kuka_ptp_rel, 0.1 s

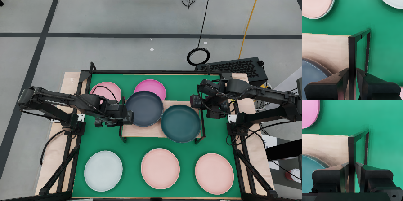R joints -18 69 61 -65 -6 -106, 60 -223 169, 0 30 -95, -1 -95 -30, 11. L joints -6 76 66 -60 -2 -96, -27 175 173, -1 -32 -95, 1 95 -32, 12. Camera -276 28 1013, 41 0 -91, 1 -100 0

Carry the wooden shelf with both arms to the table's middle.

R: PTP_REL {A1 -0.02, A2 0.06, A3 0.17, A4 -0.13, A5 -0.15, A6 0.00}
R: GRIP(35.5)
L: PTP_REL {A1 0.06, A2 0.15, A3 0.18, A4 -0.22, A5 0.25, A6 -0.03}
L: GRIP(35.9)
